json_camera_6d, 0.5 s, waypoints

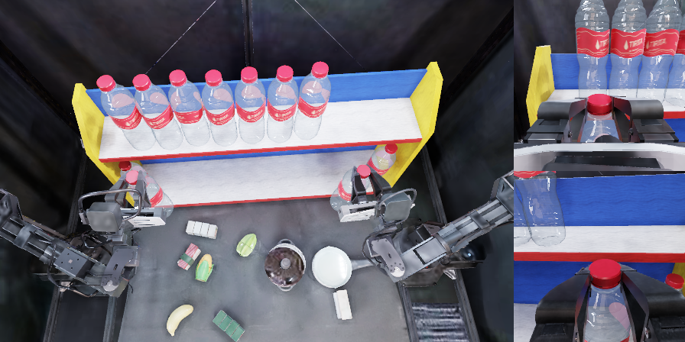R 236 -1 736, -15 -90 41, 99 -13 6, 19. L -261 10 692, -1 -91 41, 100 -2 -2, 22. Camera 1038, -1 -41 -91
{"right": {"position": [0.236, -0.001, 0.736], "rotation": [-0.002, -0.414, -0.910, 0.989, -0.134, 0.059], "gripper": 0.019}, "left": {"position": [-0.261, 0.010, 0.692], "rotation": [-0.026, -0.410, -0.912, 1.000, -0.020, -0.020], "gripper": 0.022}}

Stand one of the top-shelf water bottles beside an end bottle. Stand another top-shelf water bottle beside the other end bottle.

{"right": {"position": [0.253, 0.001, 0.816], "rotation": [-0.020, -0.385, -0.923, 0.998, -0.069, 0.007], "gripper": 0.000}, "left": {"position": [-0.242, 0.037, 0.770], "rotation": [-0.024, -0.400, -0.916, 0.998, -0.062, 0.000], "gripper": 0.000}}
